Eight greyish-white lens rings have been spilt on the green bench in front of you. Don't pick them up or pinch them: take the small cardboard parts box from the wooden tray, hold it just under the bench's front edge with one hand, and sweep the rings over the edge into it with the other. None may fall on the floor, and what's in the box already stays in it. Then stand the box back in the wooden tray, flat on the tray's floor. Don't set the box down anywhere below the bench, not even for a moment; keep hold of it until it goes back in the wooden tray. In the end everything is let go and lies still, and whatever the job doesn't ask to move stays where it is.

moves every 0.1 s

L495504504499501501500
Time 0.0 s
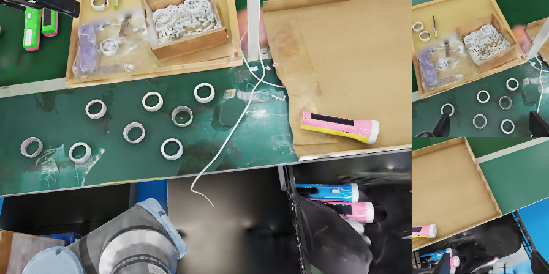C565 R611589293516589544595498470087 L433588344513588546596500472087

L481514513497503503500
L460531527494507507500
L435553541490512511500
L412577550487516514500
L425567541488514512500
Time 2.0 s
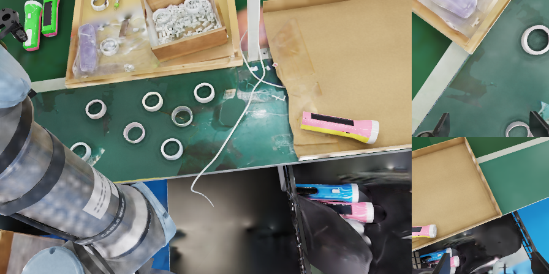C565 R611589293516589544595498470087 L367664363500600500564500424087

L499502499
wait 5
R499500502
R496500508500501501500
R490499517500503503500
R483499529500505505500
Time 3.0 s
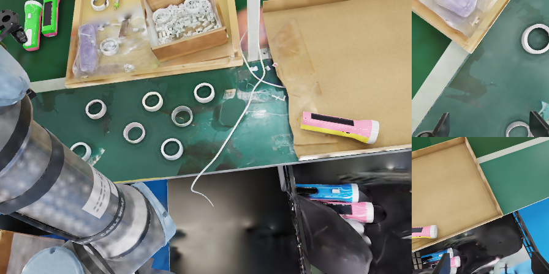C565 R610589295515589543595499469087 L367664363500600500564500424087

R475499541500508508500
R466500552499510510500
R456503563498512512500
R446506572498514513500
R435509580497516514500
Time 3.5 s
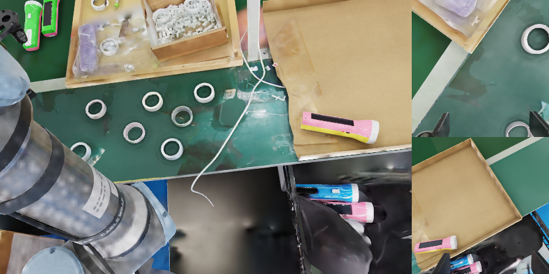C565 R599590310510591541591508459087 L367664363500600500564500424087

R424514586497518515500
R412519589496520515500
R429517569497516512500
R420522569496517512500
R411528569495518512500
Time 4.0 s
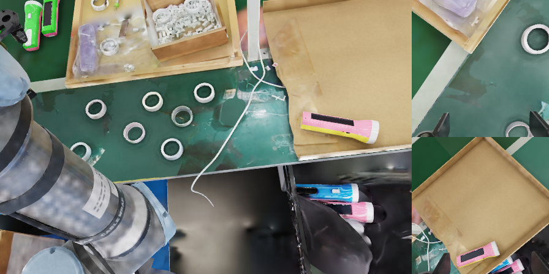C565 R577595334505593536580519443087 L367664363500600500564500424087

R394536573494520513500
R413530558495516510500
R403537557494518510500
R393544554494519510500
R414536541495515508500
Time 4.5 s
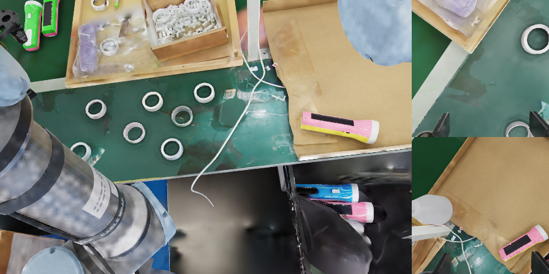C565 R549605353500595530565523428087 L367664363500600500564500424087

R401544540494517508500
R392551537494518508500
R412542528495515506500
R402550526495516506500
R396556522494517506500
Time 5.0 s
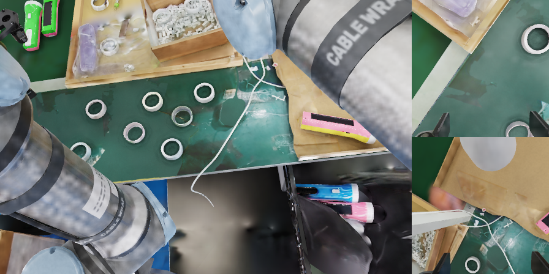C565 R520618363498597525550523417087 L367664363500600500564500424087

R386564518494519506500
R409552512495515505500
R408555507495515504500
R411555503495515504500
R411557499495515503500
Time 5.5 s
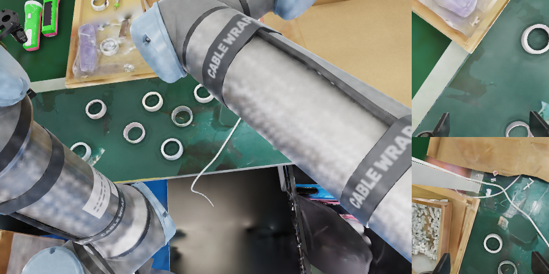C565 R491635367497598520534520408087 L367664363500600500564500424087

R414557496495514503500
R424552494495513502500
R437544494496510502500
R454532494497508501500
R470521496498505501500
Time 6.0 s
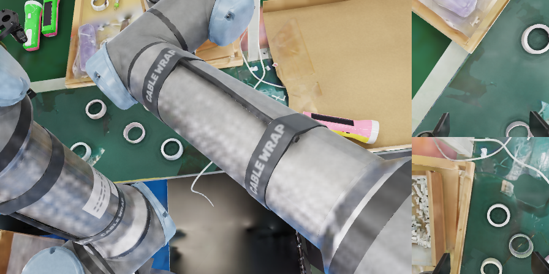C565 R470649366497599516522517404087 L367664363500600500564500424087

R483512498
R491507499
R495504500
R497502500
hold
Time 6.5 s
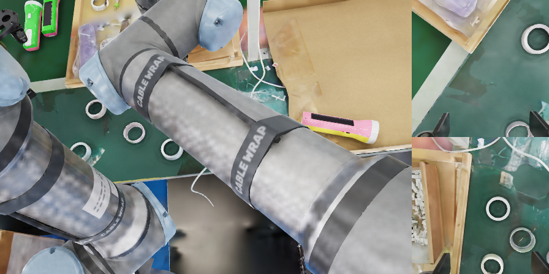C565 R467652365497599516520516403087 L367664363500600500564500424087

hold
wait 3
R499504510
R497516535
R496533567
R498551594
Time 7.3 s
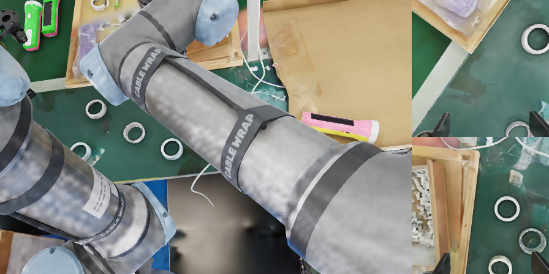C565 R465655373496599516520516403087 L367664363500600500564500424087

R503561604
R506558591
R507544565
R507529540
R505516521
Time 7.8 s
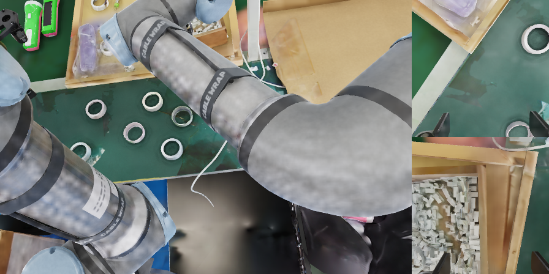C565 R466669397496599516520516403087 L367664363500600500564500424087

R503508510
R502504504
R501502501
hold
hold
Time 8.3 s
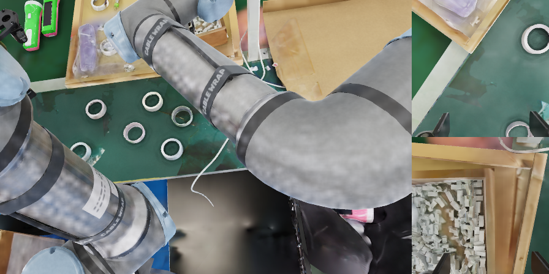C565 R467671399497599515520516403087 L367664363500600500564500424087

R500499498
R500498498
R500499498
R500498499
R499497500
R499497500
R499498501
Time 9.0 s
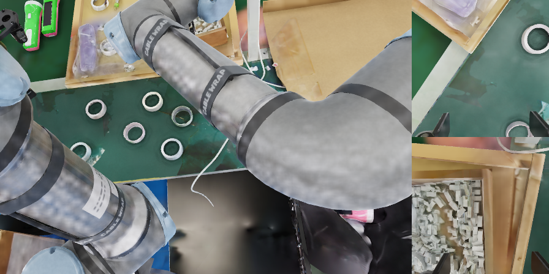C565 R467671398497599515520516403087 L367664363500600500564500424087

hold
hold
hold
R500506502500499500460
R500513502500499500460
R500519503500499500460
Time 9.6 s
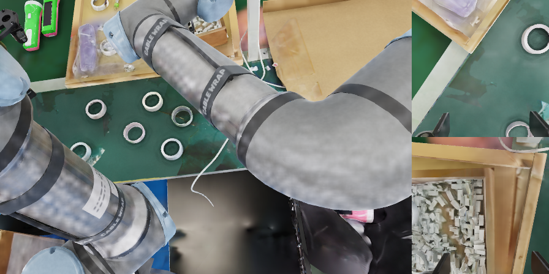C565 R466671399496599516521516404081 L367664363500600500564500424087

R500522503
R501525503500500499466
R501527503500500499480
R501527503500500499493
R501527503500500499493
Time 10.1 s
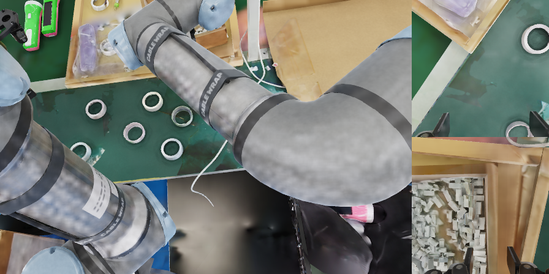C565 R466677400496599516521517404040 L367664363500600500564500424087

R501523502
R501517502499500500460
R501512501499500500460
R502509500499500500460
R501506500
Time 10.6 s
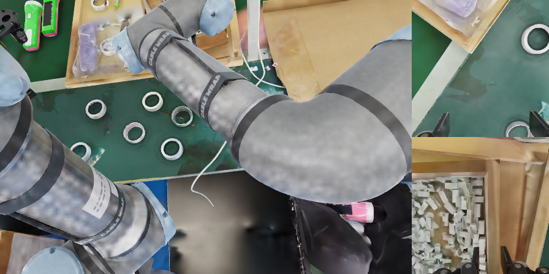C565 R466681400496599516521516404020 L367664363500600500564500424087

R501505500500500500473
R501504500500500500488
R501504500500500500488
R502504499499500499488
R502504499
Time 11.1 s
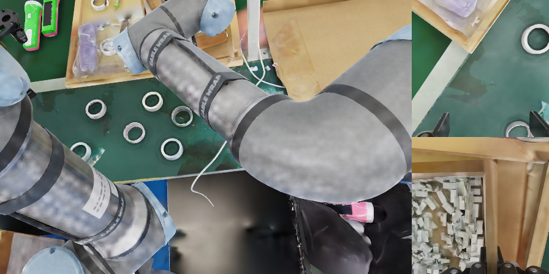C565 R466681401496599516521517404012 L367664363500600500564500424087

R502503499
R502503499
R502503499
R502496498
R502488498
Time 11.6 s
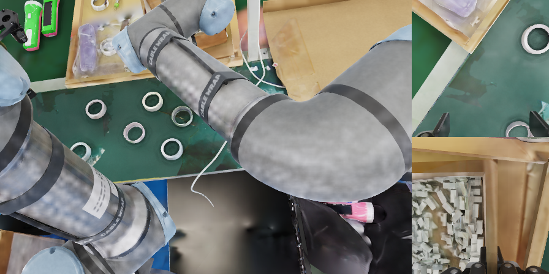C565 R466681401496599516521516404012 L367664363500600500564500424087

R502475496
R502462494
R500463495
R499469497
R499480498
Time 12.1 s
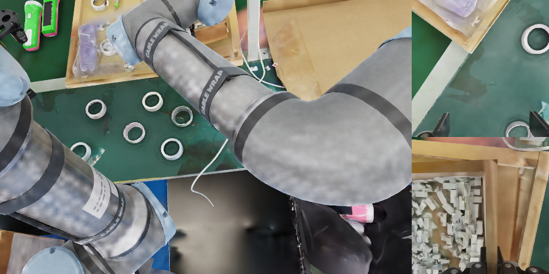C565 R467674399497599515521515403012 L367664363500600500564500424087

R499487499
R499491499
R499492500
R499494500
R500496500
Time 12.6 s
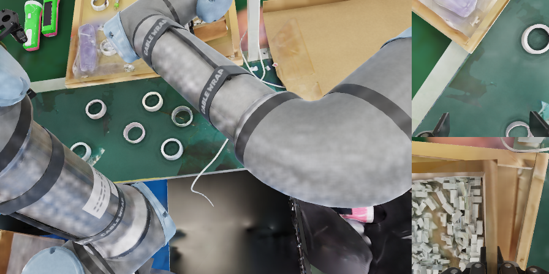C565 R467672399497599515521515403012 L367664363500600500564500424087

R500498500
hold
hold
hold
R500502500
R500502500
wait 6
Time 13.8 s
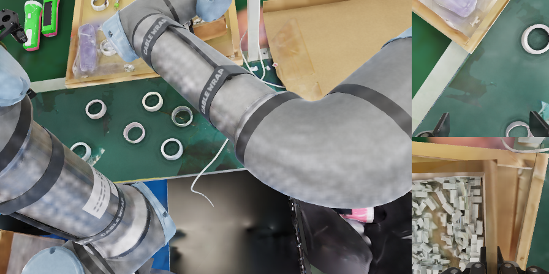C565 R467671399497599515521516403012 L367664363500600500564500424087

hold
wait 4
R500499498
R499497491
R497495481
R496492467
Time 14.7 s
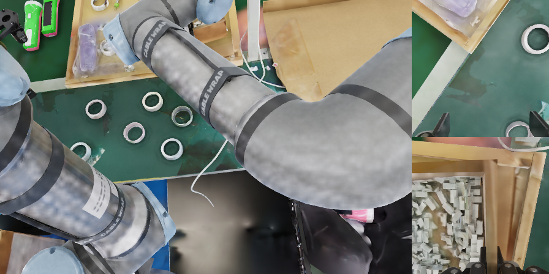C565 R466672397497599515521515403012 L367664363500600500564500424087

R495488453
R496487439
R499486426
R503487415
R509489405
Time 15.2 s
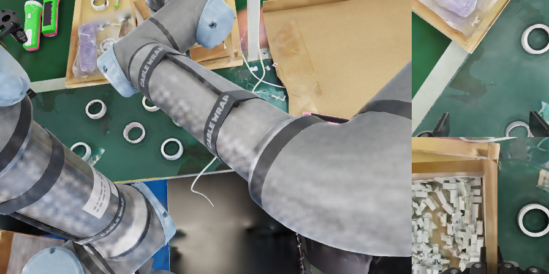C565 R465669378497599515521515403012 L367664363500600500564500424087

R516491396
R524495390
R532499387
R540503386
R547507388
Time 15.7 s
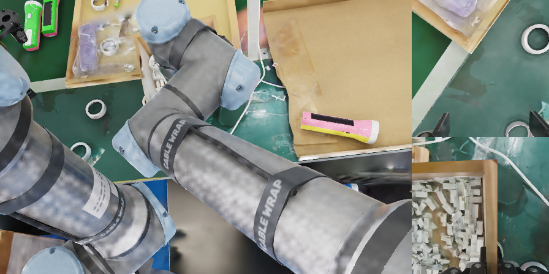C565 R472668346497599515521515403012 L367664363500600500564500424087

R552511392
R555514399501499500490
R556516408
R554516419
R549516431
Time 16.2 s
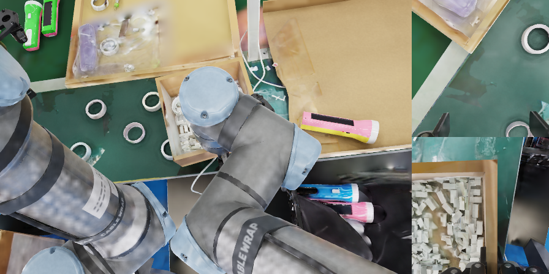C565 R487672316497599515522516404012 L367664363500600500564500424087

R541514445
R531510461
R520507475
R512503486
R506501493
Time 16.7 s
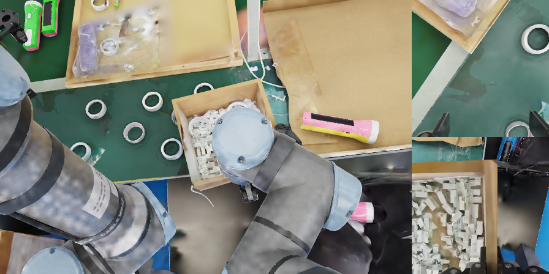C565 R496675305497599516522516404012 L367664363500600500564500424087

R503500497
R502500499
hold
hold
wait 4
R500500494 L500500500500500500460
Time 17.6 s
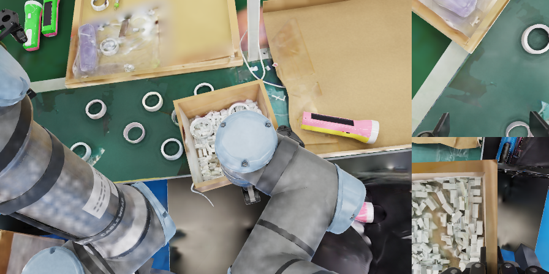C565 R497675304497599516522516404012 L367664363500600500564500424087

R500500488 L500500500500500500460
R501500482500501500490 L500500500500500500460
R501500478
R502501476500502500490 L500500500500500500460
R502501475 L500500500500500500460
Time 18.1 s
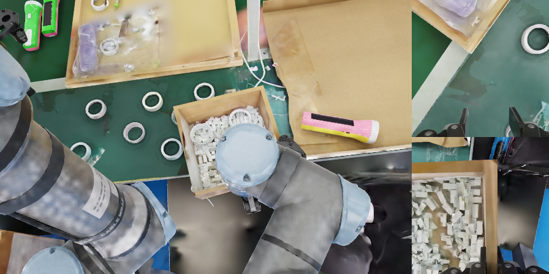C565 R497675299497599516521517404012 L367664363500600500564500424048

R503501475 L500500500500500500460
R503501475500502500490 L500500500500500500460
R502501480 L500500500500500500460
R502501479 L500500500500500500471
R502501479 L500500500500500500486
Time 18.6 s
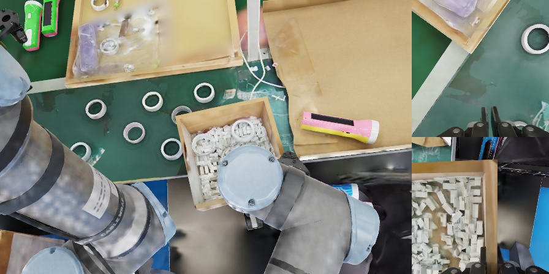C565 R497675292497599516519517403012 L367664363500600500564500424006

R502501478499502500490 L500500500500500500492
R503501476
R503501476
R503501475500502500490
R502501475
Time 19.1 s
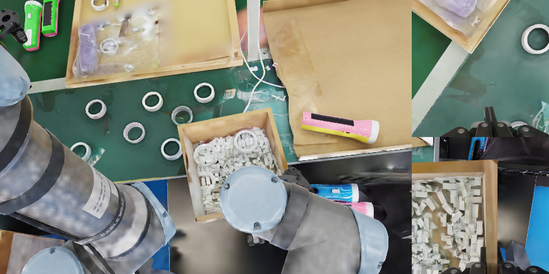C565 R498675286497599516518516403012 L367664363500600500564500424001

R502501475
R502501479
R502501479500502500490
R502501479
R503501478
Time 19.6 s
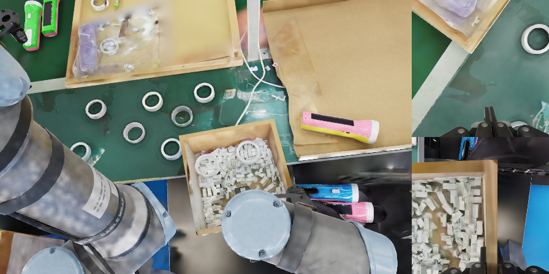C565 R498675279497599516516517403012 L367664363500600500564500424001

R503501476500502499490
R503501476
R503501475
R503501475500502500490
R502501475
